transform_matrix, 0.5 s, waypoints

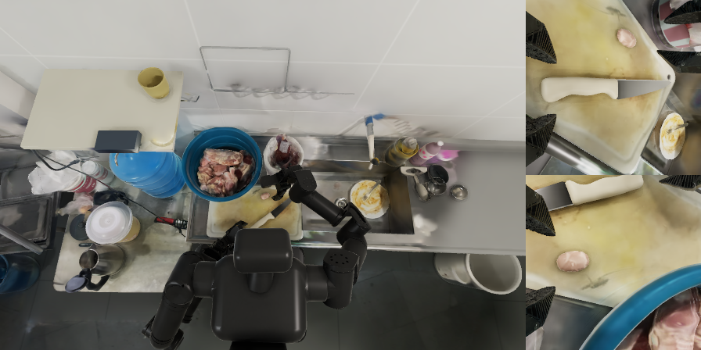R 384 -34 338, -12 35 -93, 95 31 0, 61. L 192 61 325, 41 -53 -74, -79 -61 0, 60. Camera 71 -16 1626, 30 2 -96, 2 -100 -1
right matrix: -0.293 0.949 -0.115 0.384 0.883 0.315 0.349 -0.034 0.367 0.001 -0.930 0.338; gripper: 0.061
left matrix: 0.453 -0.793 0.408 0.192 -0.589 -0.609 -0.531 0.061 0.669 0.000 -0.743 0.325; gripper: 0.060

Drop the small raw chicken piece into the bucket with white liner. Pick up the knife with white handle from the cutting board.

right matrix: -0.334 0.934 -0.128 0.375 0.866 0.358 0.348 -0.008 0.371 0.006 -0.929 0.282; gripper: 0.060
left matrix: 0.453 -0.791 0.412 0.222 -0.586 -0.612 -0.531 0.028 0.672 -0.001 -0.741 0.282
